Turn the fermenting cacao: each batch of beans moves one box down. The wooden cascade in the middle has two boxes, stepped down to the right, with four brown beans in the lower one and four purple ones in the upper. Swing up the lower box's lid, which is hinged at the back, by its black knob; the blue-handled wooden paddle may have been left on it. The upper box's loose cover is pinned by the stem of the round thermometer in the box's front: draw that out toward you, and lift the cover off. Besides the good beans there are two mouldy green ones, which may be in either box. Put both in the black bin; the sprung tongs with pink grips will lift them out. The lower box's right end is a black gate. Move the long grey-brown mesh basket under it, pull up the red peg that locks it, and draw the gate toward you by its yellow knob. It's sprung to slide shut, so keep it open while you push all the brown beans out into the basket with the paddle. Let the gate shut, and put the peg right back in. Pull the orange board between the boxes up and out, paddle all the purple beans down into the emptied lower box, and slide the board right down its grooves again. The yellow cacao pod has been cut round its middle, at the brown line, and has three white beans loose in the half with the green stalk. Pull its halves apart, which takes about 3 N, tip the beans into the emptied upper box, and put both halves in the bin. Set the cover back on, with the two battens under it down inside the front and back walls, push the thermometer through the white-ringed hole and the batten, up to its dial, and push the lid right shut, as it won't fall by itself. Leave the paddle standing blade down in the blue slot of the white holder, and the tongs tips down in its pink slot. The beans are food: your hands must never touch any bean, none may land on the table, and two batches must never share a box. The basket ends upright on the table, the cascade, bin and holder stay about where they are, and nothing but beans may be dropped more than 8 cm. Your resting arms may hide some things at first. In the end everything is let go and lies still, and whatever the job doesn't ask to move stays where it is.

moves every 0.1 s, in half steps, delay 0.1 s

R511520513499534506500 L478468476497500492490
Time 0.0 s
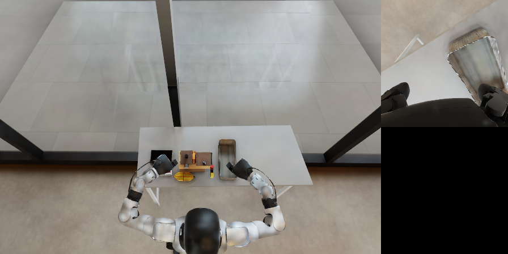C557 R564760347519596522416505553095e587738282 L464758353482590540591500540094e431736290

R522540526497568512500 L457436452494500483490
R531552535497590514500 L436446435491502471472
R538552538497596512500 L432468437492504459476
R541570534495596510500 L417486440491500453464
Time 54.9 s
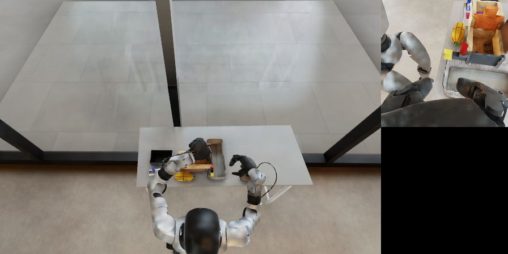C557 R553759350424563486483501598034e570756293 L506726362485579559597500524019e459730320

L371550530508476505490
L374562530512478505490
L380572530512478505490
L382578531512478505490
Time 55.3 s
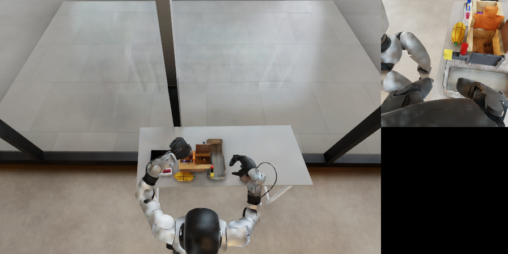C557 R553759350424563486483501598034e570756293 L482735367474577558592502539019e446734312

L390590531512478505490
L395602530512478505490
L413602526510482505490
L426596521510484505490
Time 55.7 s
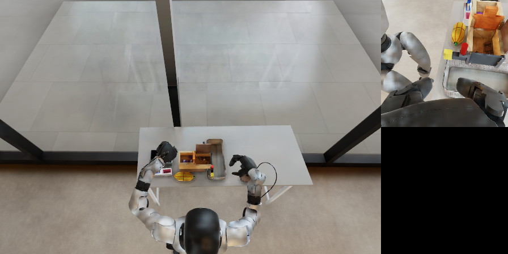C557 R553759350424563486483501598034e570756293 L464752372466574558587501549019e440740303

L456582514506490505490
L479574506502496502490
L492544501
L494524497
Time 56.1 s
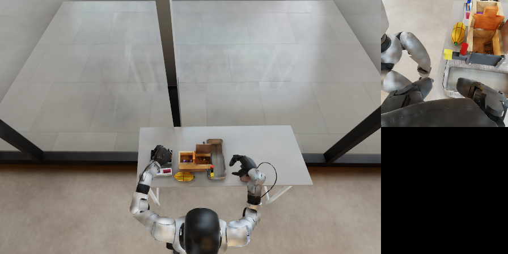C557 R553759350424563486483501598034e570756293 L457765375462572559584500554019e440745300

L496510498
L498508498
L498508496
L498506496
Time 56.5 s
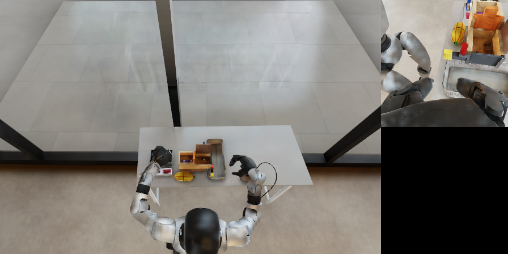C557 R553759350424563486483501598034e570756293 L456767375462572558584500554019e441746300

L500504498
hold
hold
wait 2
L500500500500500500514
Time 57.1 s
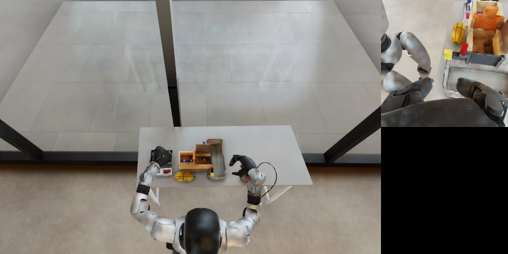C557 R553759350424563486483501598034e570756293 L456767374462572558584501554019e441746300

L500500500500500500510
L500500500500500500507
hold
hold
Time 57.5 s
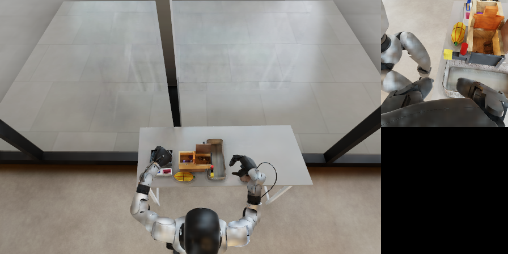C557 R553759350424563486483501598034e570756293 L456767374462572558584501554022e440746300

hold
L500486496
L501470494
L499460492
L497456490
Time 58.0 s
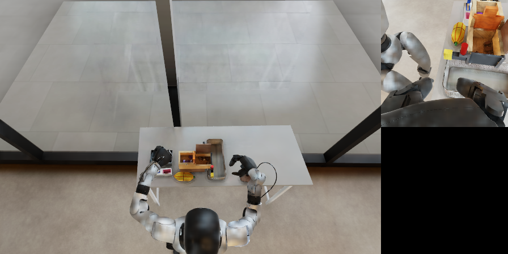C557 R553759350424563486483501598034e570756293 L456765374461571558584502554023e439745298

L499450450507506487500
L501446410512512475500
L508468400525522454490
L518484419538532435490
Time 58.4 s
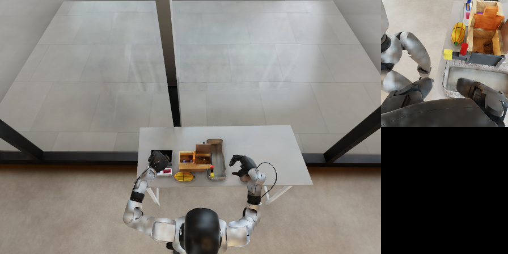C557 R553759350424563486483501598034e570756293 L455761362470574560586494551023e435744289

L512504435543534426487
L506514442543534426488
L497512466529520455492
L496508483512508481495
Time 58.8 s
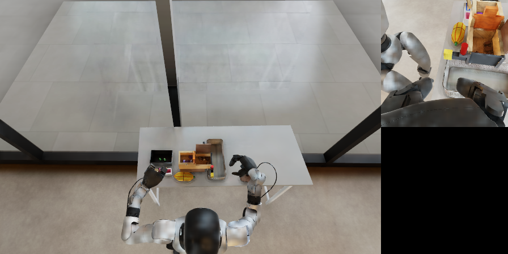C557 R553759350424563486483501598034e570756293 L458763349516559579580445525015e434749275

L497502494502502496495
L496504496498500498495
L496506498
L496506498
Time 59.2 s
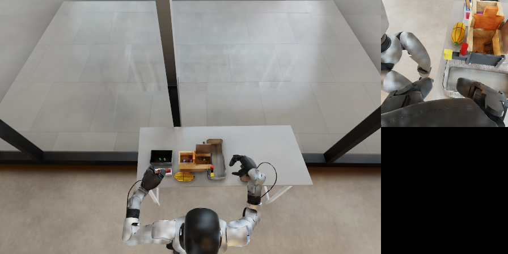C557 R553759350424563486483501598034e570756293 L458762349518557580579443522015e435750274

L496506498
L498504498
hold
hold
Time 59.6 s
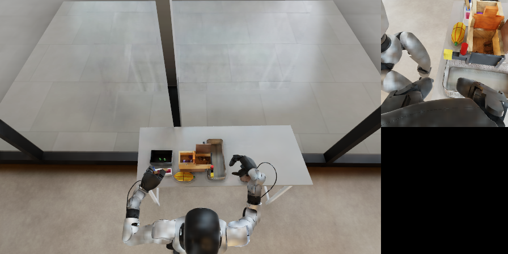C557 R553759350424563486483501598034e570756293 L457763349518558580579443523015e434750274

hold
L503502506495508512490
L507504513490516523490
L511508515485522533490
L511514513482522536490
L511514513482522536490
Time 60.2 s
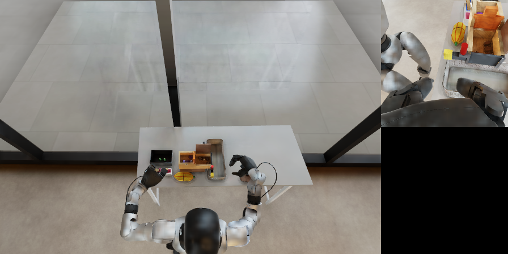C557 R553759350424563486483501598034e570756293 L459763351518563575587455518015e433746279

L509516513484522537490
L507516513484522537490
L505516513482522538490
L499514508487514527490
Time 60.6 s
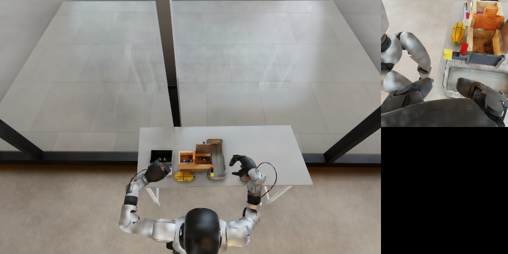C557 R553759350424563486483501598034e570756293 L462763354514572568596475507015e432742286

L494514501490504515490
L494514501493498509490
L499510508493498509490
L501510512493498509490
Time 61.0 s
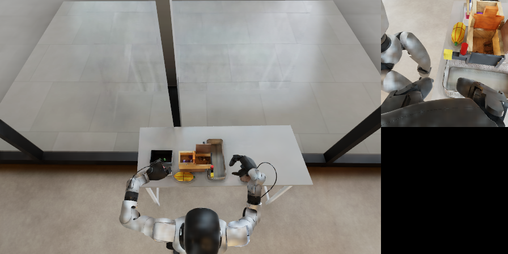C557 R553759350424563486483501598034e570756293 L462766355510578562599484504015e433740291

L503514512491498511490
L503518512489498513490
L505520513488498515490
L503518508491498513490
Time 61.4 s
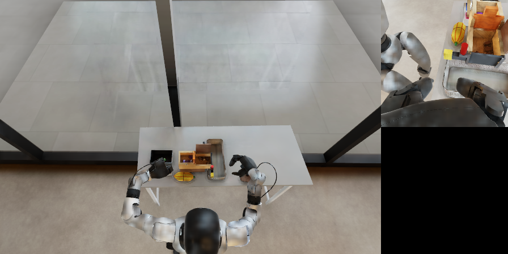C557 R553759350424563486483501598034e570756293 L463768356506581558599489505015e434740293

L501514506493498511490
L501512508495500512490
L503512510495500512490
L505512511495500512490
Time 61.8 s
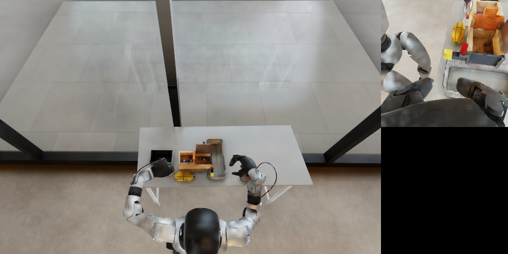C557 R553759350424563486483501598034e570756293 L464771357501584554600495506015e435741296

L503512508495498510490
L501506506497498508490
L497500506
L498498504
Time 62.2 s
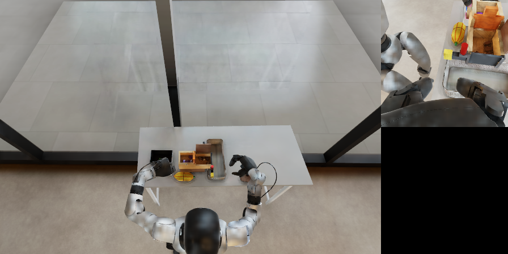C557 R553759350424563486483501598034e570756293 L465773358497586551600499506015e436741297

L498498504
L498498504
L498498504
hold
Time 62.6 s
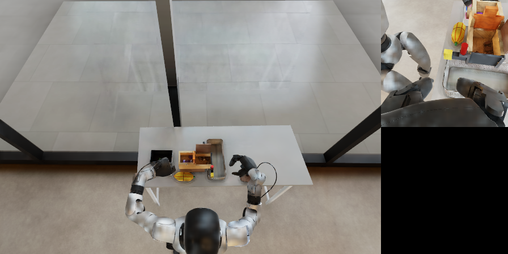C557 R553759350424563486483501598034e570756293 L465773358497586551600500506015e436741298

hold
hold
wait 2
R461510512498500536500 L502498500500502500532
R419520524499498572500 L500498500500500500532
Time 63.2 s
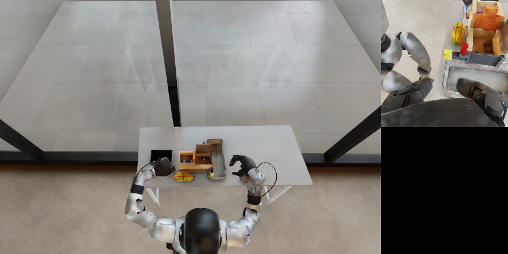C557 R552759350422561486483501598034e568757293 L464773358496586551600501507016e437741298

R394526532499498596500 L500500500500500500525
R396526534500500600500 L500500500500500500515
R434516522500500564500 L500500500500500500510
R473506509501500528500 L500500500500500500508
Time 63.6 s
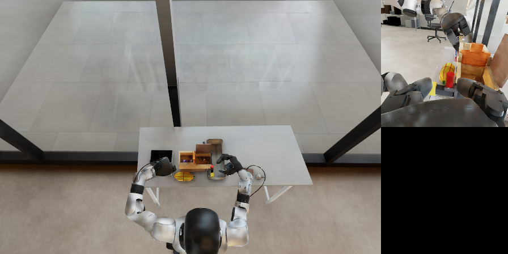C557 R534765356401507486485493599034e556762294 L465773358496586552600501506035e436740298

R494494503 L500468500500500500507
R492494501 L500434500500500500506
R492494499 L504408498500502496505
R492494499 L506404499500502496505
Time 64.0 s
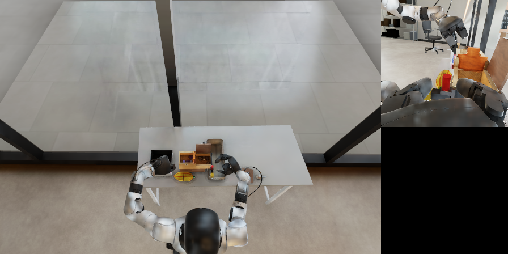C557 R534765356401506487486492599034e554763294 L464767359494586551600503507037e436738298

R492496499 L492424495491472487505
R492496499 L477442494482440478505
R494498499 L470466495477420470500
L470480499477416468500
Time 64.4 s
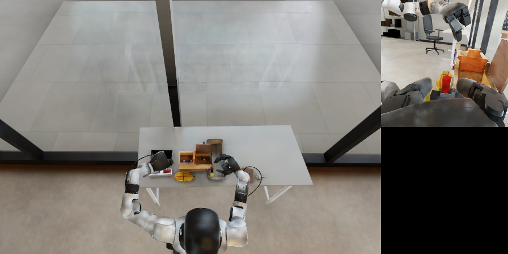C557 R533764356401506486485491599034e554763294 L461756358488590543596498529037e434735297

L468498501477414470500
L466508501479414470500
L464518500479412472500
L462524500477412472500
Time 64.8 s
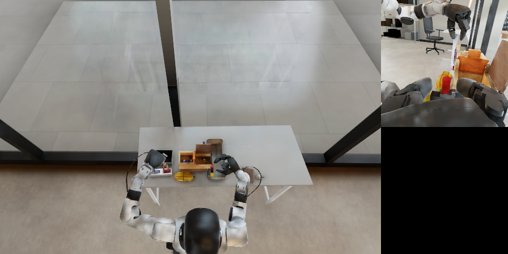C557 R533764356401506485485491598034e554763294 L455757357487597522567492573037e433740292

L460530500476412474496
L456534498476412476500
L456536498474412477500
L456536498474412479500
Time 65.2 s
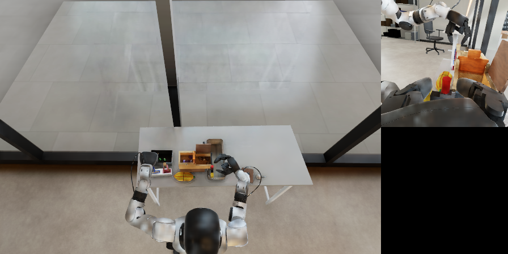C557 R533764356401506486485491598034e554763294 L449763357499600501520499598037e437746293

L468524497483440488500
L480514496492472497500
L492504499500492504500
L498500500
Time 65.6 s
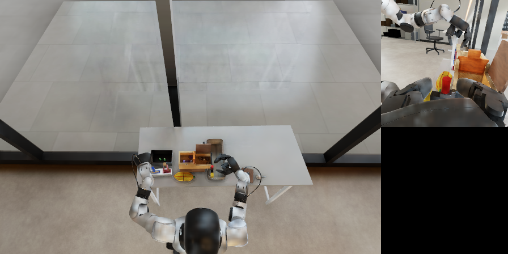C557 R533764356401506486485491598034e554763294 L445767357509599493489508599037e440747297

hold
hold
hold
hold
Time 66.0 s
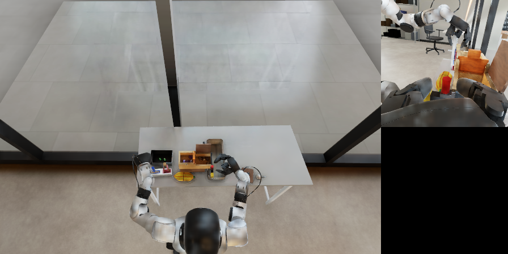C557 R533764356401506485485491598034e554763294 L444767357507599493488508599037e440747297

hold
hold
hold
R490506501
R478512502
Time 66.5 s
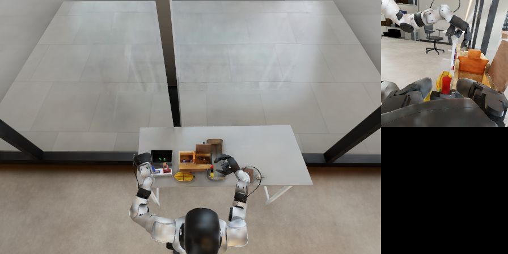C557 R532764356401505486485491599034e554763294 L445767357507600493488507599037e440747297

R472516501
R472522499
R482518498
R494514497
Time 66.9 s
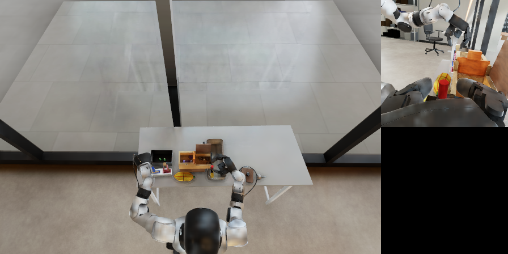C557 R528766356401505485485490598034e552763294 L445767357507600493488507599037e440747297

R500510498
R500510498
R500508498498500498467
R502508498498500498467
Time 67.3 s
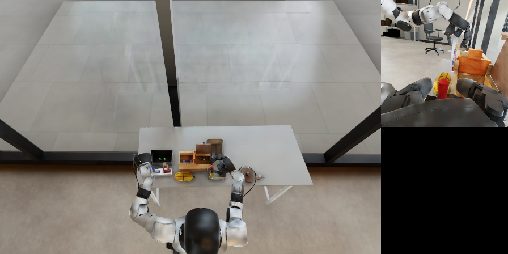C557 R527766356401506486485490598028e551764294 L445767357507600493488507599037e440747297

R502506498498500500479
R502504498498500500490
R502504498498500500490
R500504498498500500490
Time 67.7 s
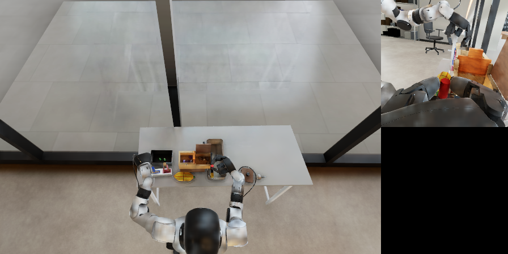C557 R527766356401506485485490598013e551764294 L445767357507600493488507599037e440747297

R500498498
R502492500
R502486500
R500482502
R500470502
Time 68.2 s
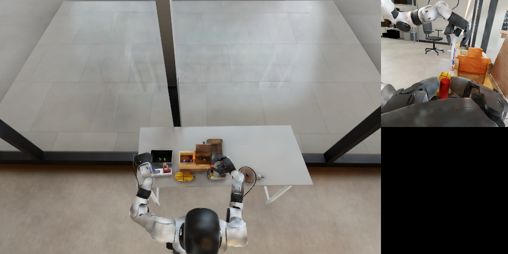C557 R527766356401506486486492599013e551764294 L445767357507600493488507599037e440747297

R500464502
R500460502
R500460502
R500470502
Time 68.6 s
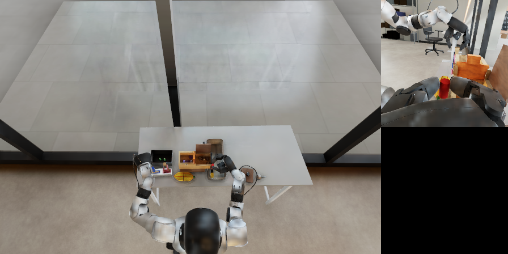C557 R527762356401505486485493599013e551763294 L445767357507600493488507599037e440747297

R498480502
R498488502
R498490504
R498490504
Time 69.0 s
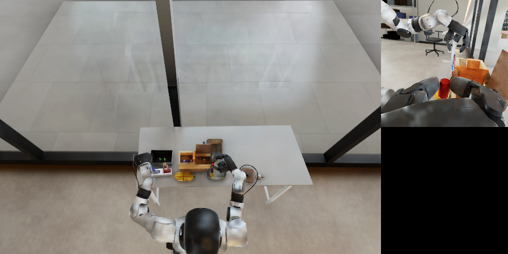C557 R528760356401505486486493599013e552763295 L445767357507600493488507599037e440747297

R498490504
R500492502
R500496500
hold
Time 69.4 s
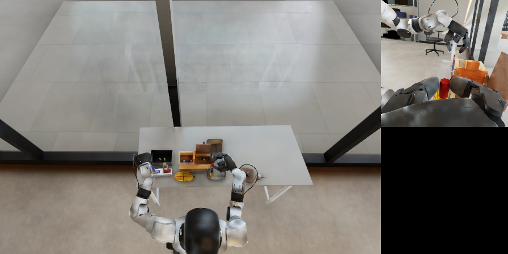C557 R527759356401506486485492599013e551763295 L445767357507600493488507599037e440747297

hold
hold
hold
R506494501
R512490501
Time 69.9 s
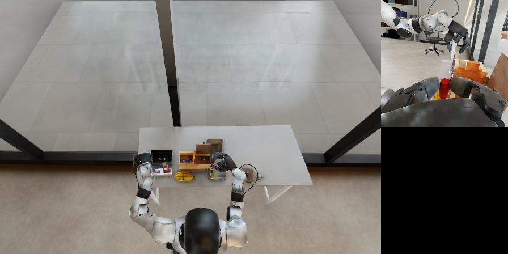C557 R527759356401506486485491598013e552763295 L445767357507600493488507599037e440747297

R516486500
R518484500
R532504497501502470490
R547526493504504440490
